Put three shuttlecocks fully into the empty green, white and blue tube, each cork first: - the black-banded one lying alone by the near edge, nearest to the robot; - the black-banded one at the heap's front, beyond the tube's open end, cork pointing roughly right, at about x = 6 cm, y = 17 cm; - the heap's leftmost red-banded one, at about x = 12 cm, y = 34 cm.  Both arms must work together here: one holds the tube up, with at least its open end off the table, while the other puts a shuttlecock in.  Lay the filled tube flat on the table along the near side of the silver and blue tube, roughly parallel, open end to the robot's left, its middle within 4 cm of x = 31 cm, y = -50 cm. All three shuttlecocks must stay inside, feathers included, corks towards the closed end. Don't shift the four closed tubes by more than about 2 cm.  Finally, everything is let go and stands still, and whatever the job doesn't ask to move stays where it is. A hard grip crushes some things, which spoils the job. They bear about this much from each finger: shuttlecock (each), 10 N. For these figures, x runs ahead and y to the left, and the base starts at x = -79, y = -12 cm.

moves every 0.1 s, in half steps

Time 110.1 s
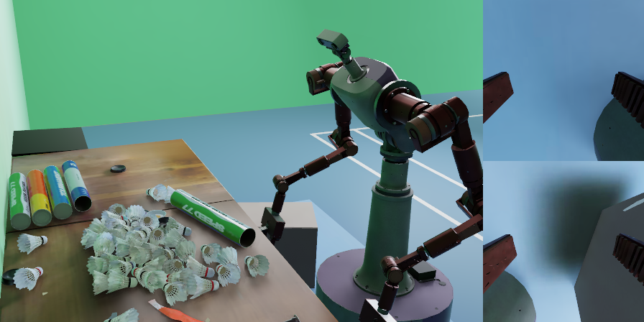C520 R527818824476597494471498596092e622704859 L607818636477597491470501595092e701696662 E500542

R501484503 L495486503
R499468508 L496474507501504498500
R502436513 L493472508501506498500
R505406516 L495472509501504496500
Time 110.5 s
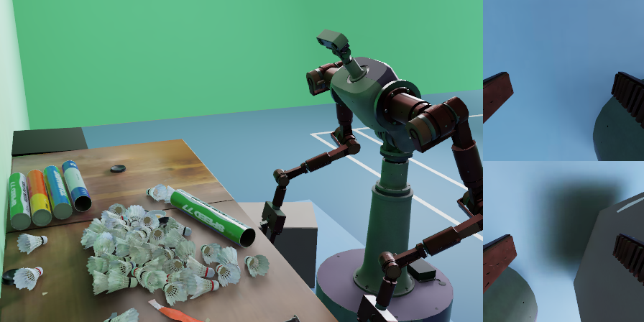C520 R528808825476597494470498596092e626702861 L605813636478597492472501596092e701696661 E500542

R508388526 L488454511499506496500
R510376533502498501500 L480434515499510496500
R512378546503494497500 L476424515501510496500
R512386561504490495500 L476422515502510494500
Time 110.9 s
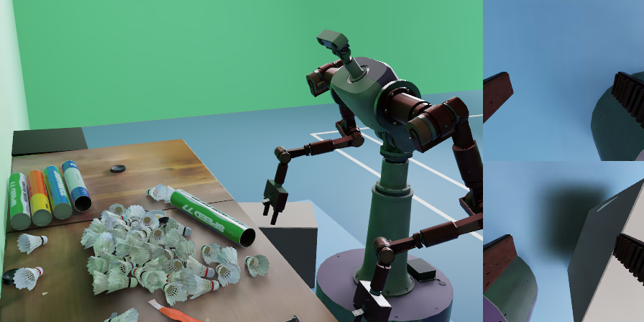C520 R530786831477597494469498595092e631696869 L601801638480598493477502597092e701696660 E500542

R509394575504486495500 L474420517500510494500
R508400585504484493500 L474420517499510496500
R507402593504482493500 L472418516501512496500
R509404594504482493500 L474420515501512496500
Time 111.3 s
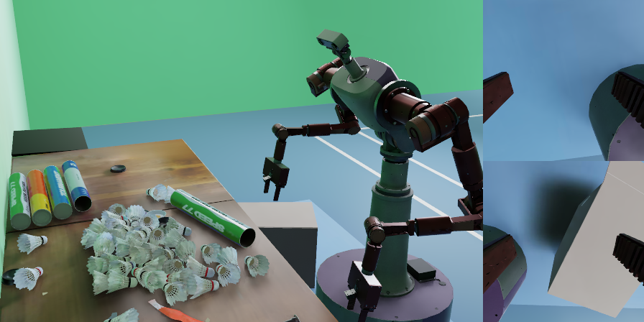C520 R533761850484599494457498590092e629684889 L594781641483598495486502599092e697699657 E500542

R509404594507482492500 L474420515499510496500
R507404595507482492500 L473420517500510494500
R507404593505482491500 L472420516502512494500
R510402592505480491500e488410570 L470418515501512496500
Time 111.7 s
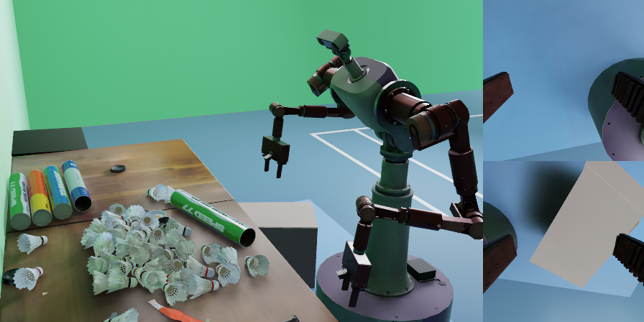C520 R535741870491600496445498583092e626669905 L588764644487599497495503600092e687704654 E500542

R502396585507480492500e481416563 L472420514499510496500
R497392573507480492500 L472418516499510496500
R481384538504478493500 L472420514499510496500e419526509
R465378505504476495500 L470420515501512496500e410524512
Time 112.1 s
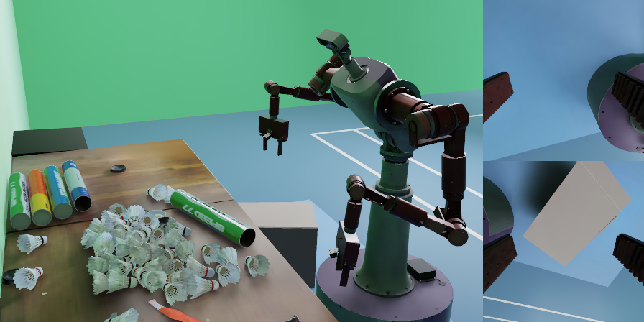C520 R534717882498600499433500574092e618655917 L581746647490599498503503600092e671709653 E500542

R450392465503476497500 L472418516502510494500
R441406435503480499500 L470418514499510496500
R437416421502480501500 L468418513499512496500
R435424414502482501500 L470420515501512496500
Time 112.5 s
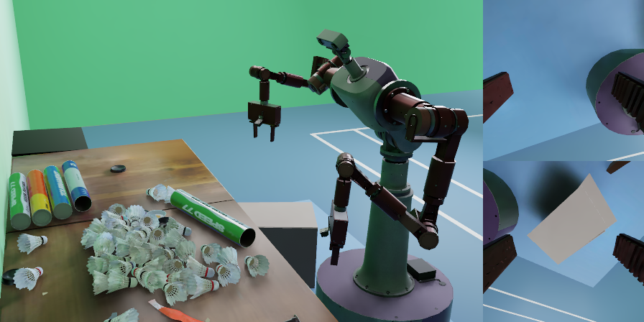C520 R522698868500600499423501564092e590638926 L574729650493600499512502599092e648711650 E500542

R439426409502482501500 L470418514501510496500
R439428409504482501500 L472418514499510496500
R444438402504480501500 L468418515499512496500
R450446395502478501500 L475414505496518494500e376410311
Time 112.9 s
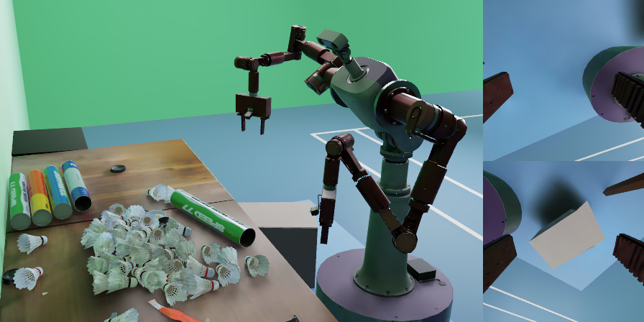C520 R509684847499600499415499553092e560601922 L567711654497600501520499598092e624704629 E500542

R459458386501476503500e385360414 L465416499495522496500e382406371
R468470378503474505500e391382401 L451424501496524499500
R478486373503470505500 L442436502499532497473
R486498369503468505500 L434446504499538497473e419424463
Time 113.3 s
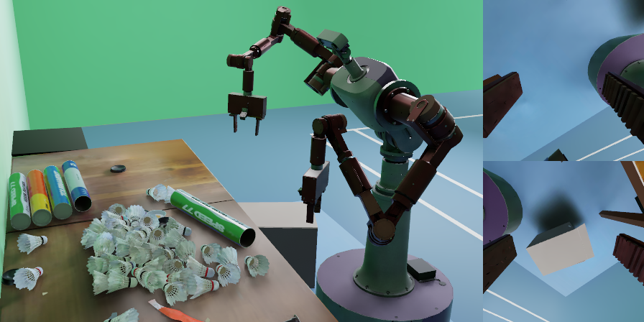C520 R503679820495600499406496535092e538579903 L556696656498600501541500591071e602687613 E500542

R492506369503468505500 L432460501499540497491e436420452
R497508368503468505500 L434470495500540500500
R498512369503468505500 L437482494500540500500
R496512368502468507500 L437490494498540499500e467434466
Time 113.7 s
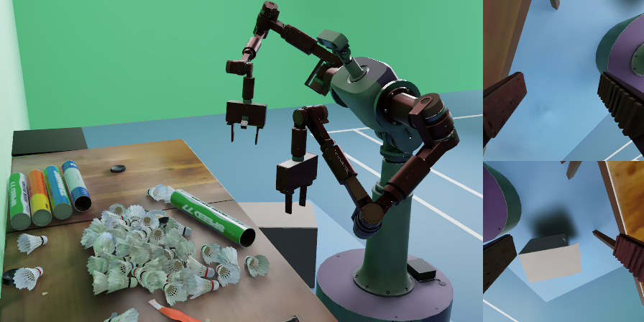C520 R501680796492600499402493516092e522572881 L543690655499600501565500576066e592675608 E500542

R498512369500468506500 L439494495498538499500e473430462
R499510367500466506500 L440498491498540499500
R499510367502466507500 L440498491498540499500
R498512369503468505500 L439498493498540499500
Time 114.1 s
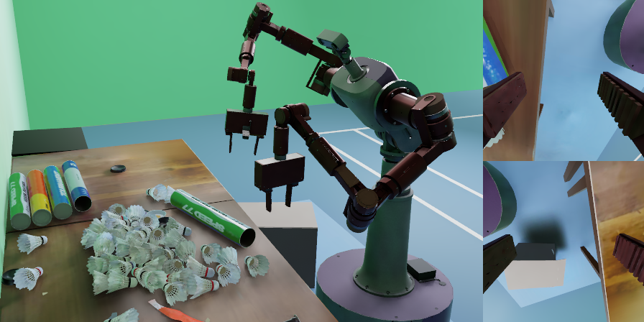C520 R500682764487599496401487489092e510572852 L528689654499600500587501548066e586662603 E500542

R501512368503468505500 L442498496500538500500e474454496
R499512367500468506500 L445498495501536498500e476456496
R500510382500472506500 L456498492498528499500
R502508396501476504500 L465500497498522499500
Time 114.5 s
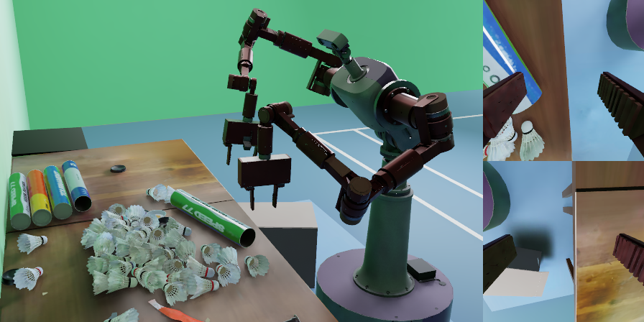C520 R498684738484599493407483469092e506576829 L516688653499600501597501525066e581654603 E500542

R503506425501482503500 L480502498499516497500
R503506451501488503500 L490502499499510497500
R504502474501494503500 L496504501
R504500493 L502504501
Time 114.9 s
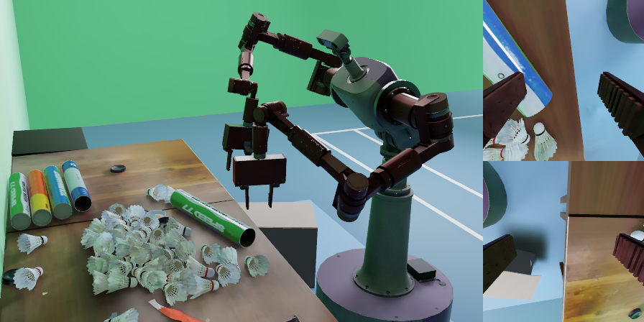C520 R498685729483598492409482462092e506578820 L513687652499600500598501519066e579652604 E500542

L504504499
R503500497 L504506499
R503500497 L504506499
R504500499 L504504499
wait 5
B505500504
B510500509
B515500513
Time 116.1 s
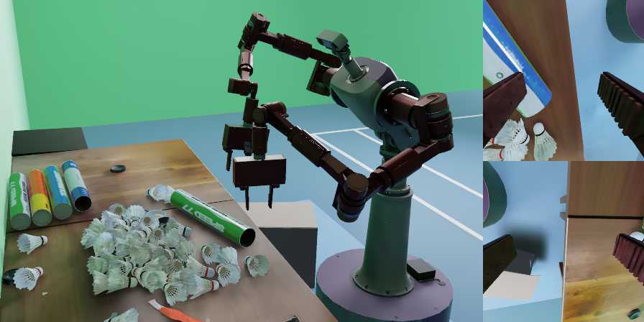C520 R498685728483598492410482461092e505578818 L513688651500600500598500520066e579652603 E500542

B519500515
B520500517
B520500517
B520500517
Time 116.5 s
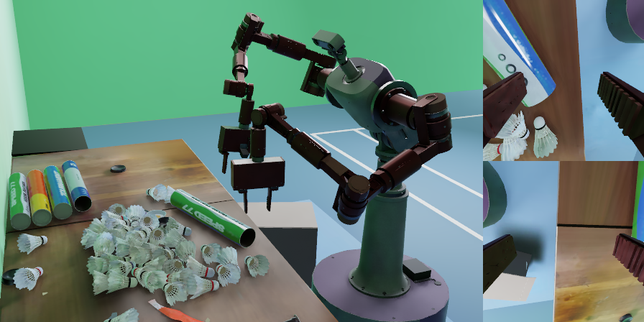C520 R494685721484598492411482459092e498578812 L512688646500600500597500523066e579652600 E500542

B520500517
B520500517
B520500517
B520500517
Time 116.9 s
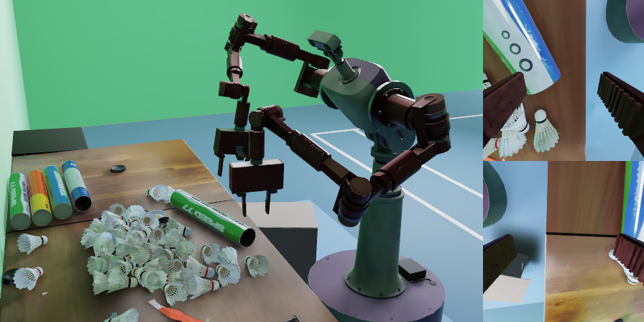C520 R490685715484598491412482456092e492578806 L511688640500600500597500526066e579652596 E500542

B520500517
B520500517
B520501517
B520501518
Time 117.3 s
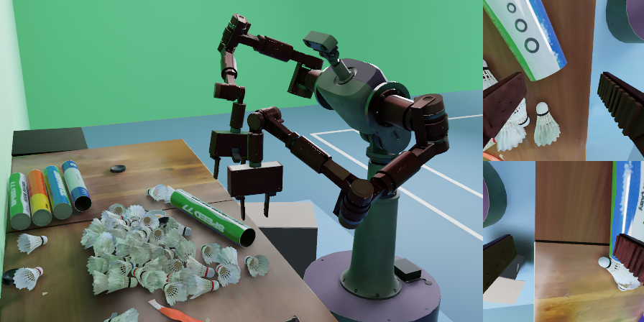C520 R487685709484598491414482453092e486578800 L510688635500600500596500529066e580652593 E500542

B520501518
B520501517
B520501517
B520501517
